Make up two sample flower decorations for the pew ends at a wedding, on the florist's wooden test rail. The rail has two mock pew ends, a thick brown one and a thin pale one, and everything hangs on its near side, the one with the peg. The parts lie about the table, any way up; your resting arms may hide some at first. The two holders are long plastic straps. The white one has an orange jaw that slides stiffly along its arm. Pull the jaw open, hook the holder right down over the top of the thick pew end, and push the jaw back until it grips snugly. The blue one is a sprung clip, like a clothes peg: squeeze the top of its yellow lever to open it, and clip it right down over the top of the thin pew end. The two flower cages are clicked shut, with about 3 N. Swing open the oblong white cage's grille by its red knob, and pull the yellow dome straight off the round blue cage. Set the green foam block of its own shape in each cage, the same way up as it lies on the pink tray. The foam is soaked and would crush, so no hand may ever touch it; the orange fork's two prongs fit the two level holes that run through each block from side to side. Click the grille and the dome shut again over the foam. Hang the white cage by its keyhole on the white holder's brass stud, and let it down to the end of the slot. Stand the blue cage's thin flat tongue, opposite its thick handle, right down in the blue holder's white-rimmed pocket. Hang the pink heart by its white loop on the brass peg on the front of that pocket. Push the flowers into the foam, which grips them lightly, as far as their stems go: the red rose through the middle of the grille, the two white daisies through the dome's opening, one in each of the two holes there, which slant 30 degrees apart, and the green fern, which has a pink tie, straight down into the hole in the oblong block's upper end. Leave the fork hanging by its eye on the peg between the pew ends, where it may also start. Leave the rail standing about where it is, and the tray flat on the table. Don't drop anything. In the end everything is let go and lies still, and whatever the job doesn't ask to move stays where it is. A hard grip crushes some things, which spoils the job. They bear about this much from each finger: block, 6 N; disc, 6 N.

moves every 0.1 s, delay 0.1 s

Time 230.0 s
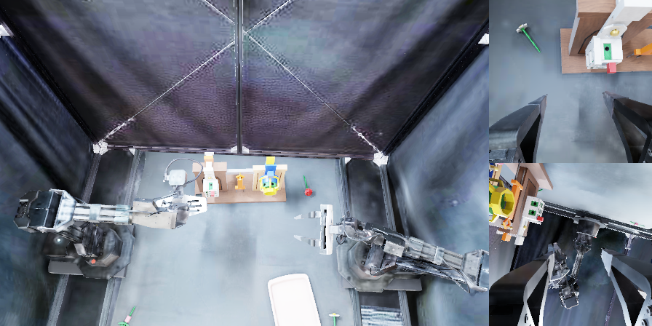C564 R540767324416550520494529404050 L453765349504581558600492504061

R523516458507473482500
R526522452506472486500
R529526450504473490500
R531531449503473493500
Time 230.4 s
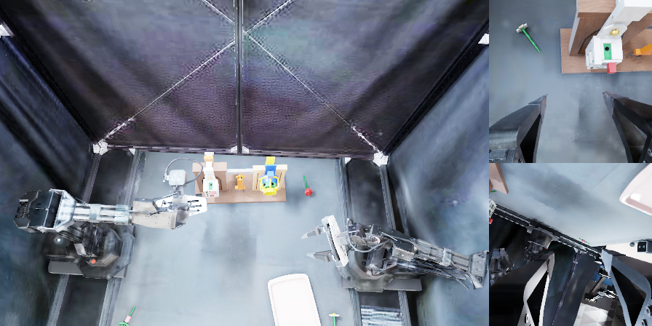C564 R549773308424565498533537413050 L453765349504581558600492504061

R532530448502472494500
R533532448502469488500
R534534448503466482500
R534531449505464476500
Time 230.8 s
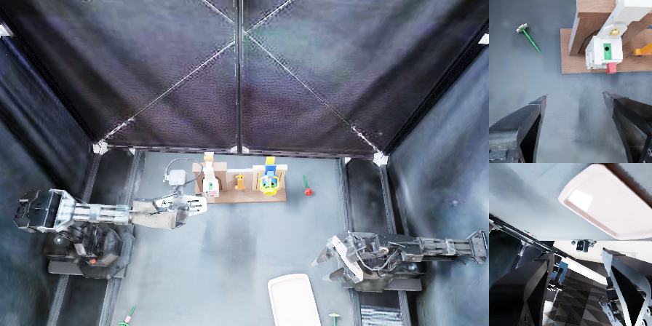C564 R560782289434570475564536433050 L453765349504581558600492504061

R533529450508463472500
R532525449513461470500
R532525449516460470500
R525529461513471478500
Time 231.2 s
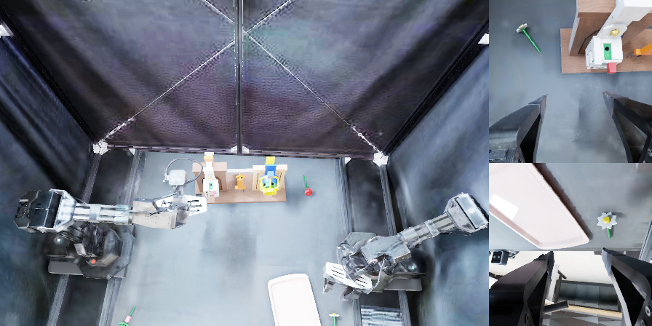C564 R571791274469586461593519467050 L453765349504581558600492504061

R517534475509483486500
R506522487505494493500
R502511494503498496500
R500504497501500497500
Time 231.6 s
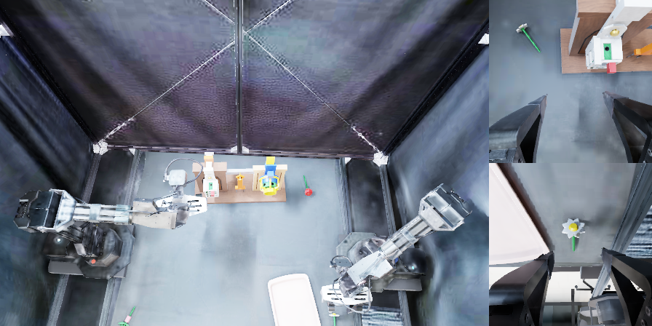C564 R578801264497594467600502496050 L453765349504581558600492504061

R499502498
R499502498501501497500
R499502499
hold
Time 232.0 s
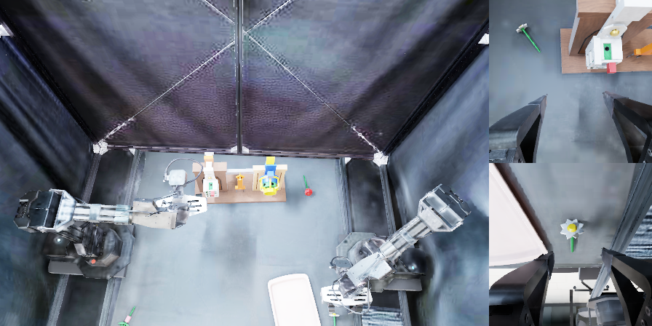C564 R578801263498594467600501497050 L453765349504581558600492504061

hold
hold
hold
hold
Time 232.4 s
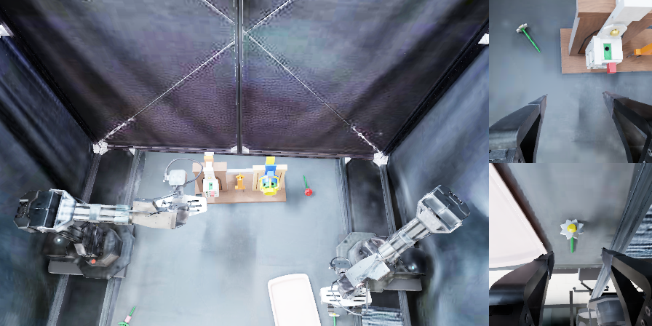C564 R578801263499595467600500497050 L453765349504581558600492504061

hold
R498511498
R497519497500500501500
R497522497
R501521498
R504518498
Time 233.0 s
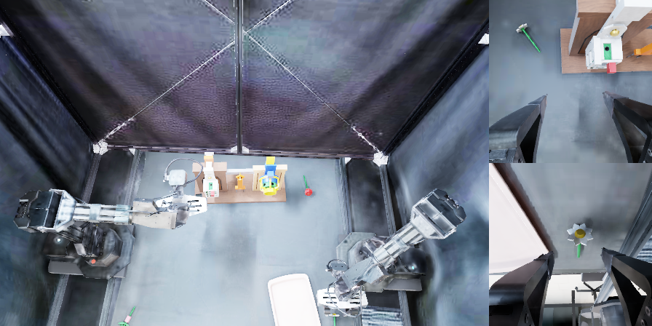C564 R575806262498594467600501495050 L453765349504581558600492504061

R506516498
R506511500
R506510501
R507510501
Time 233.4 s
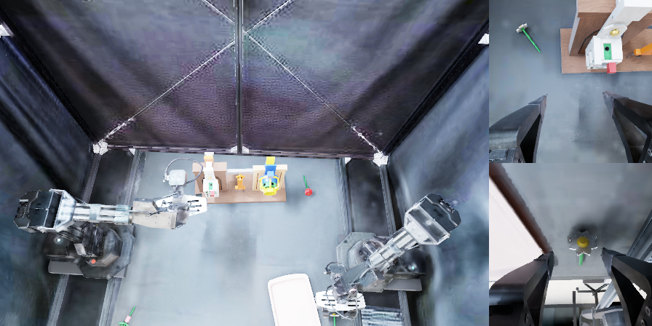C564 R575810260498594467600501495050 L453765349504581558600492504061

R506511501
R506511500
R506511501
R507507502
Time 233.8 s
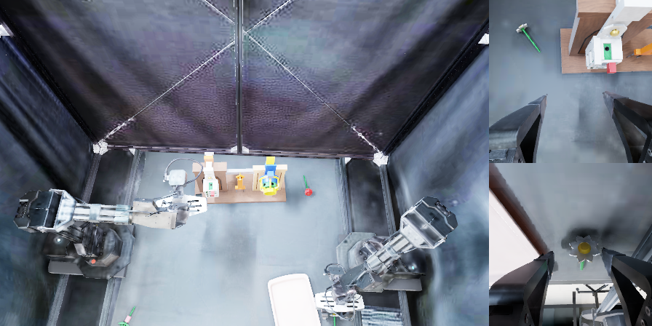C564 R575812260498594466600501495050 L453765349504581558600492504061

R506504502
R506503503
R507503503
R506503503
R506503503
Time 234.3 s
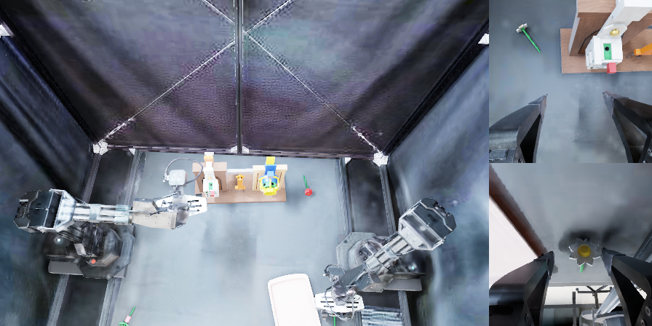C564 R575814259498594467600501495050 L453765349504581558600492504061

R504502502
R503501502
R502501501
hold
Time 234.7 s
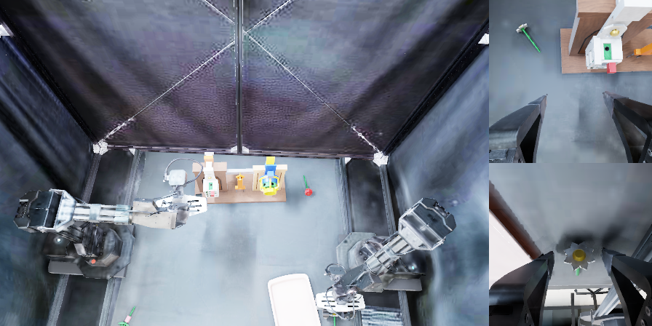C564 R577814260499594467600500496050 L453765349504581558600492504061

hold
hold
R500499500500500500460
R500500500500500500460
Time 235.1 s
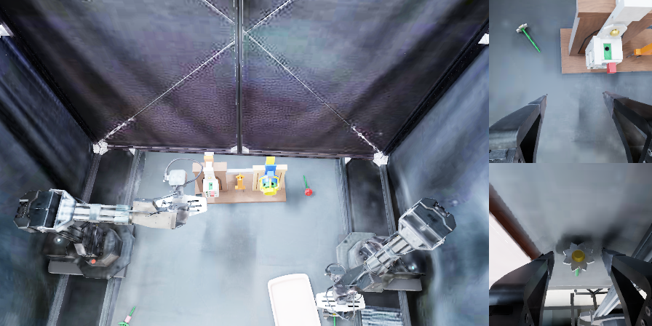C564 R577814260499594467600500496043 L453765349504581558600492504061

R500500499500500500464
R500500499500500500473
R499499500500500500473
R500500500500500500473
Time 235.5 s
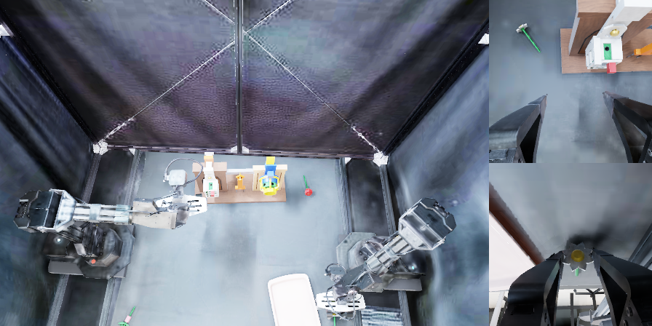C564 R577814260499594467600500496028 L453765349504581558600492504061

R493475502498504502490
R488450504496507504490
R477449520493518508490
R470461536491528511490
R462473549490538513490
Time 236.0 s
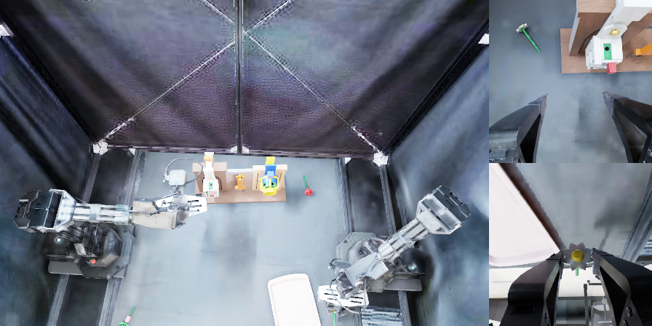C564 R572801264488592462598506482028 L453765349504581558600492504061

R460480554490543514490
R458481556491543513490
R457480556493542511490
R458482556492541508490
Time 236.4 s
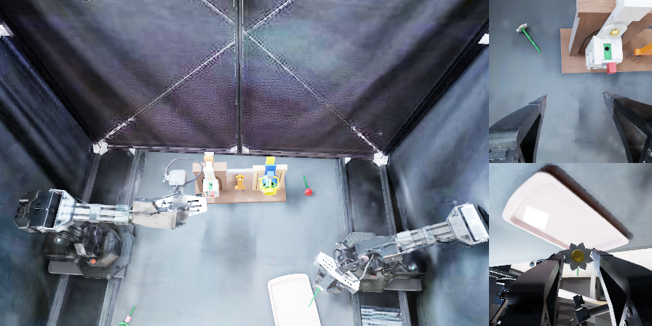C564 R558793282454583468575517436028 L453765349504581558600492504061

R459485555491540506490
R462489550488540506490
R466492545485540507490
R471493536484537509490
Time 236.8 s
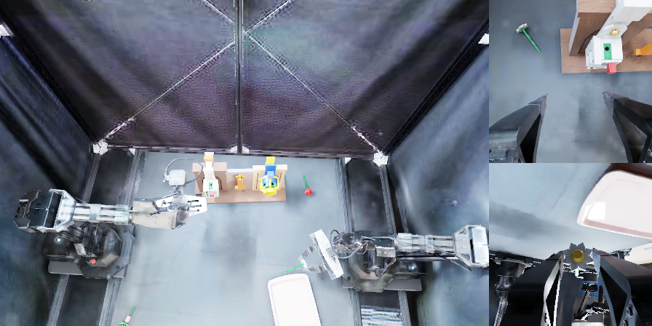C564 R546789300436575486534511407028 L453765349504581558600492504061

R475497531484535509490
R479500528483535508490
R480502527483536508490
R480502526484536507490
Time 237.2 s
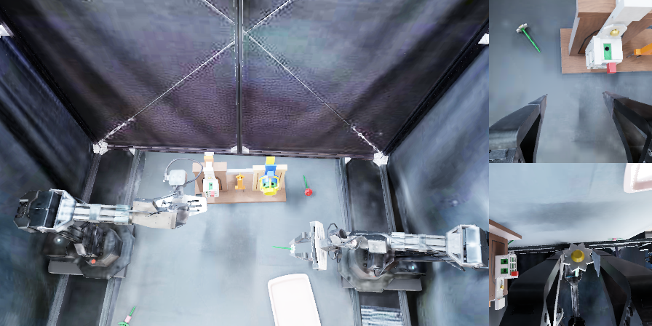C564 R537787312424565503490493401028 L453765349504581558600492504061

R479501526484536507490
R480501527486537506490
R479499527488538506490
R479499526491539505490
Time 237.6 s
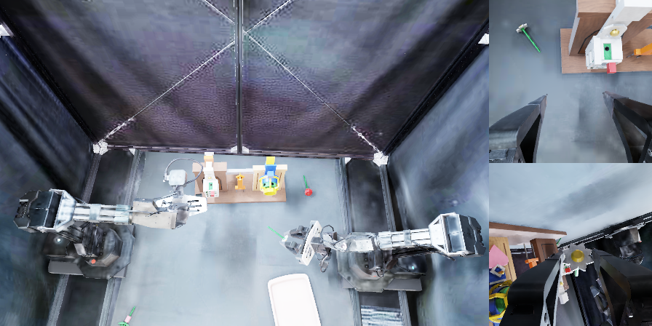C564 R530788321425562525450473418028 L453765349504581558600492504061

R480499526492540505490
R481500526494543505490
R481500526495545505490
R486498528498535503490
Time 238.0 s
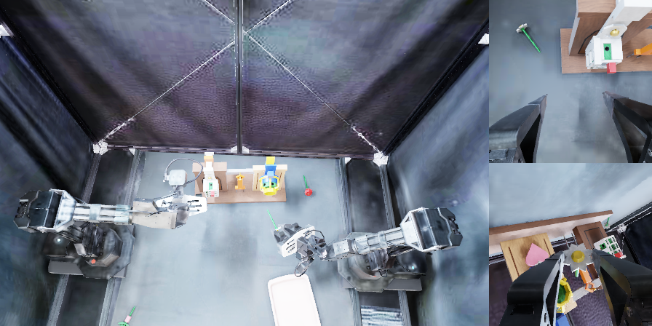C564 R525789330439562550422464449029 L453765349504581558600492504061

R491497530499524502490
R496496522499513502490
R497495513500507502490
R496495504500502502490
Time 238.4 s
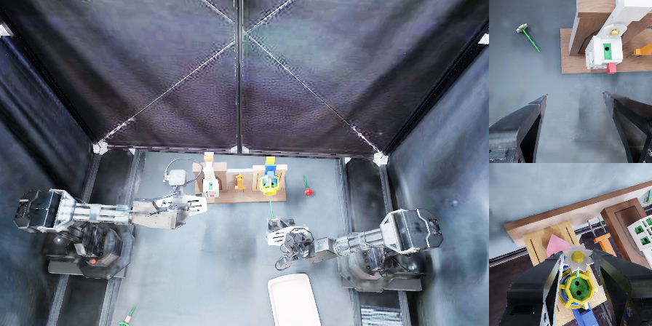C564 R523789340458562566410462478029 L453765349504581558600492504061

R495496502
R495496501
R496496502
R496496501
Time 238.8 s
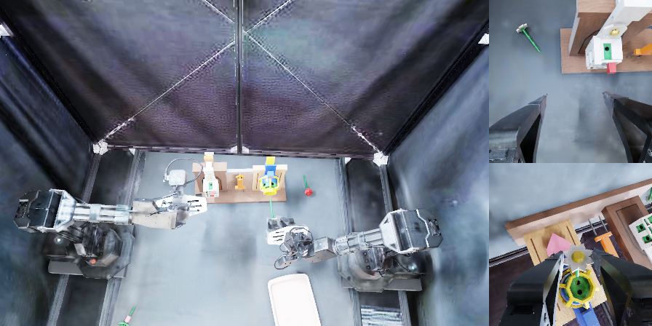C564 R523789340458562567410462479029 L453765349504581558600492504061

R498498501
R498498500
hold
hold
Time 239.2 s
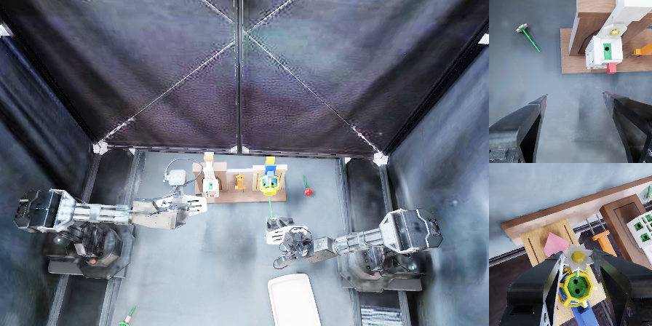C564 R522788340457561567411461479029 L453765349504581558600492504061

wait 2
R501498505
R500495508500501501490
R500495508
R499494508
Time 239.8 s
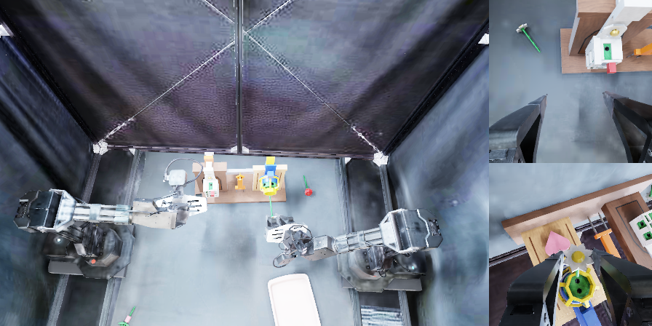C564 R522788342458561567410460480029 L453765349504581558600492504061

R499495507
R499495508
R499496507
R497496507
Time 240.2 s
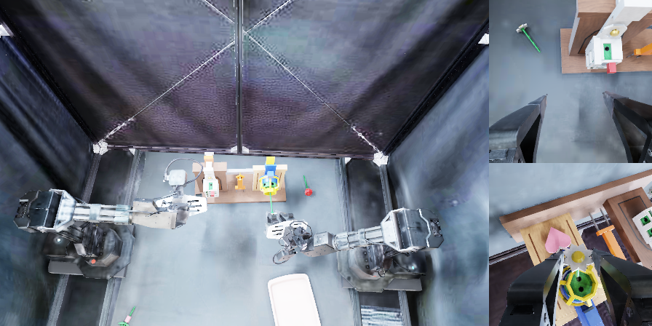C564 R522787345458561567410460481029 L453765349504581558600492504061

R497497505
R498498502
R499498501
hold
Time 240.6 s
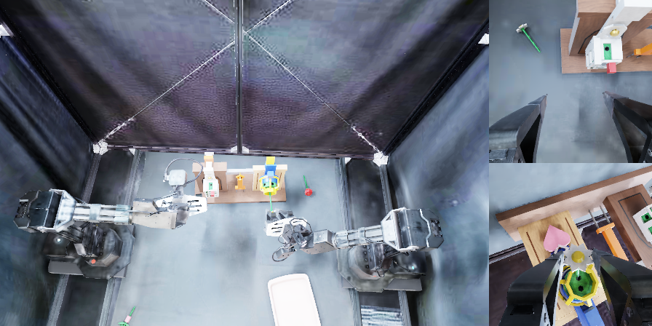C564 R522787346458561567411460481029 L453765349504581558600492504061

hold
R499498499
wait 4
R500499502
R500498505
R501499505
R501499506500501499490
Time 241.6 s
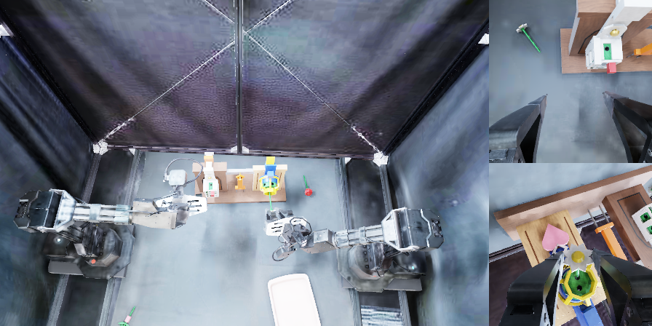C564 R521786347458561567411460480029 L453765349504581558600492504061

R499498506
R500497507498501500490
R500498505
R500498506
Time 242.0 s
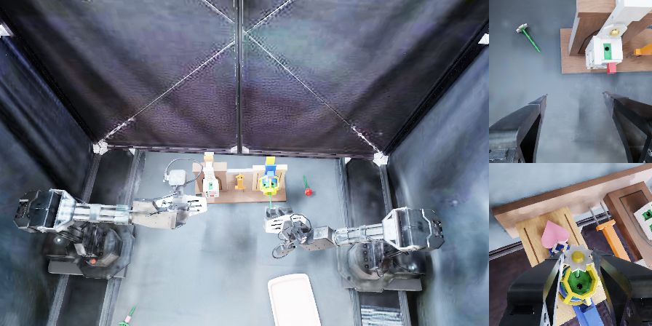C564 R521786349458561567410461480029 L453765349504581558600492504061

R499498506498502500490
R499497506
R500498506
R500498506498501501490
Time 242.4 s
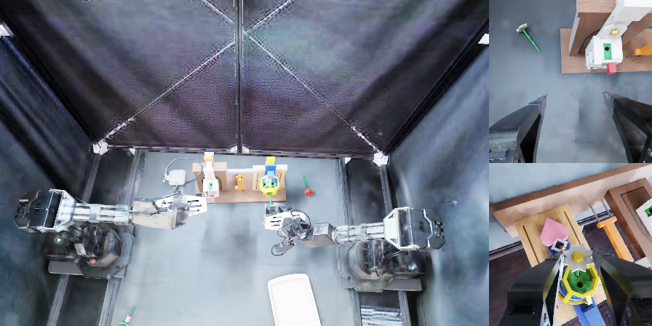C564 R521785351459563566410460482029 L453765349504581558600492504061

R500498507
R499497507
R498497507498500500490
R498497506
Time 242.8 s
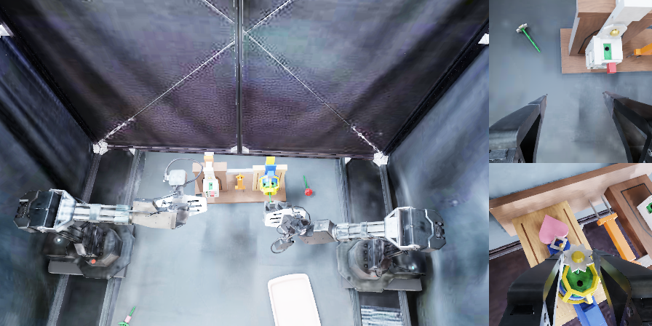C564 R521784353458563565410459482029 L453765349504581558600492504061

R499498504
R500499502
R500499502
R501499502
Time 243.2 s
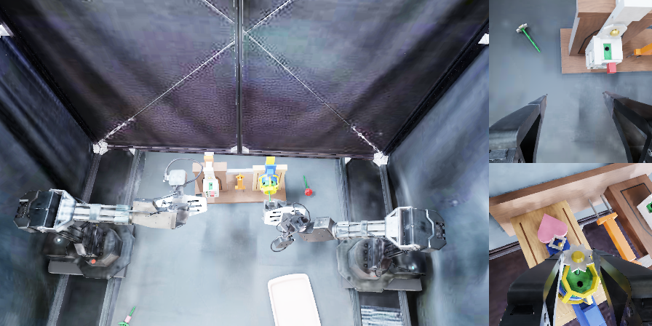C564 R520783354458564564410459483029 L453765349504581558600492504061

R500498502
R501499502
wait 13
R500500500
R500500500
hold
hold
R501502499500500500524
R500502498500500500524
R500502498499500500520
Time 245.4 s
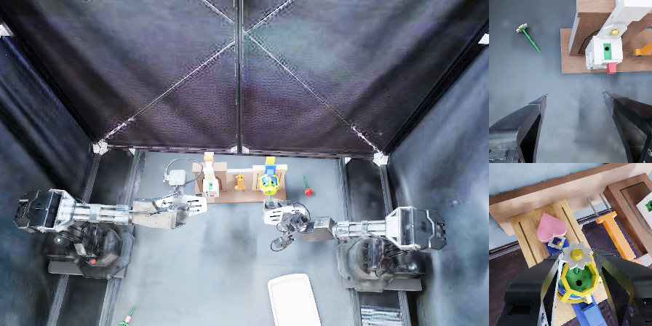C564 R520783354458564565410459483039 L453765349504581558600492504061

R498504493
R498504492
R497503492
R497504492
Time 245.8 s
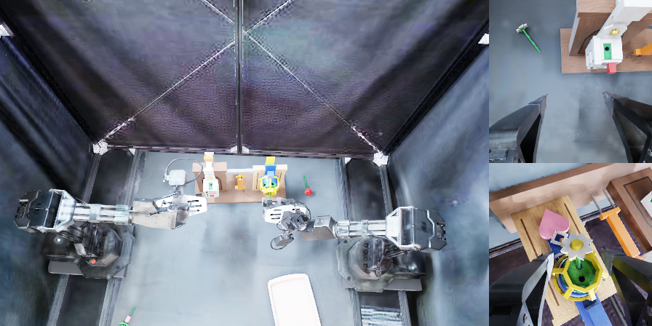C564 R521782355459563566410459484051 L453765349504581558600492504061

R497504492
R498503494
R498503494
R499503496
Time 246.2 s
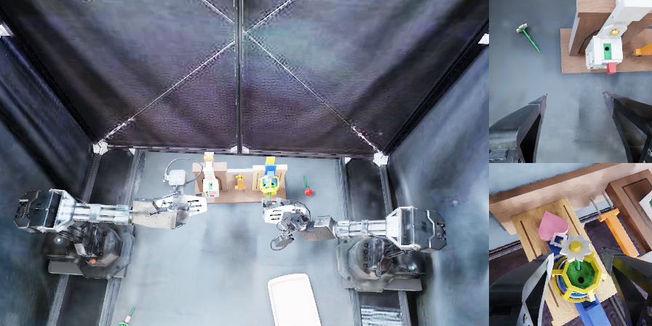C564 R521783355459564565411458484051 L453765349504581558600492504061

R500503497
R500502499
hold
hold
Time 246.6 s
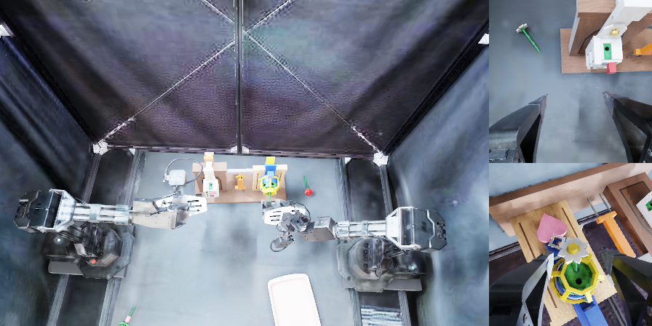C564 R520783354458564564411458483051 L453765349504581558600492504061

R501502500
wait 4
R504495494 L480503511493496499488
R508488487 L460506522487491498488
R511483484 L453518536480484498493
R513483484 L457530542476481499500
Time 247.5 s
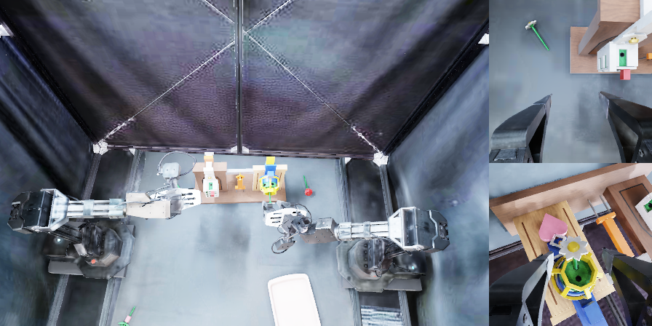C564 R521781351459565564410459483051 L446766354501587550599492511051

R509489491 L463537545474479497500
R505494496 L467538546475478494500
R502497499 L469540546476478491500
R502499500 L472539546478478488500
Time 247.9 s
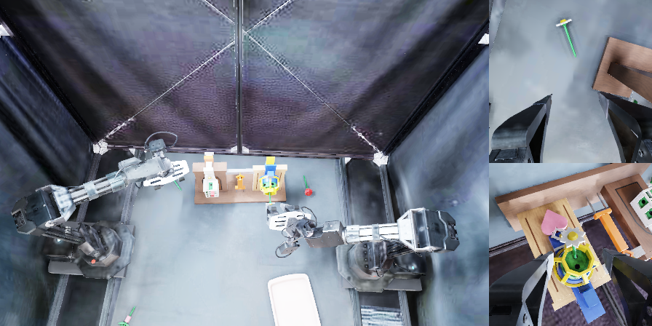C564 R524778348458565564410459483051 L433778371495598521593497536050

R501498500 L481542547482480489500
R501498500 L490545547486482491500
L498543532491489494500
L501539518495494496500
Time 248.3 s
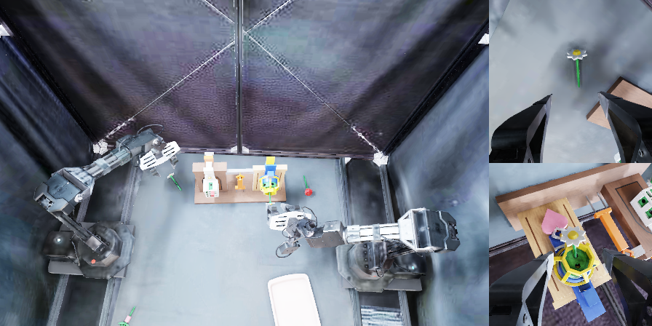C564 R524778348458565564411458483051 L425794387501600499582500557050

L503522507498498497500
L503509502
L502502500
hold
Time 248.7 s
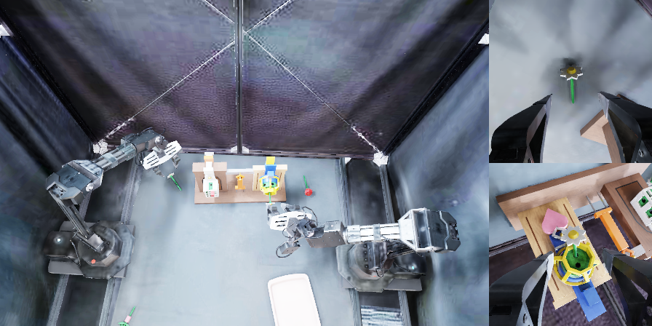C564 R524778348458564564411458483051 L426802390504600496581499559050

hold
hold
hold
hold
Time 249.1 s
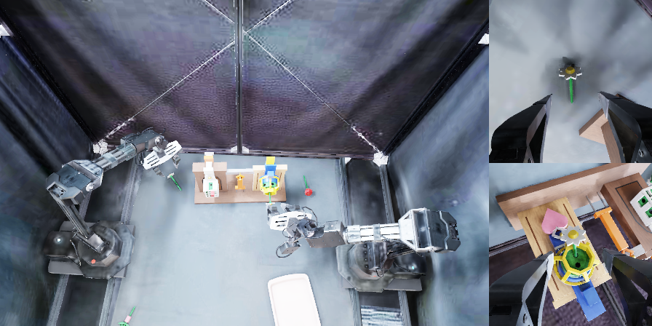C564 R524778348458564564411458483051 L426802390505600496580499560050

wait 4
L498510503
L496519505500499500500
L495523504
L498520501
L501517499
